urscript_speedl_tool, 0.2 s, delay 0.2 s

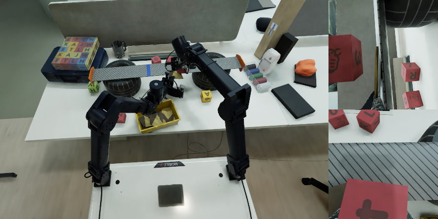R 75 647 688, -3 78 62, 100 -2 6, 45. L 27 698 650, 49 14 86, -8 99 -12, 0. Camera 858, -2 84 55, 100 3 0

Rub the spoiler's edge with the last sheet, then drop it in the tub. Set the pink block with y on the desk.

speedl(in_tool([-0.108, 0.076, -0.009, 0.07, 0.08, -0.10]), a=5) # right
rq_move(167) # right
speedl(in_tool([-0.107, 0.002, -0.071, 0.12, 0.12, 0.09]), a=5) # left
rq_move(255) # left
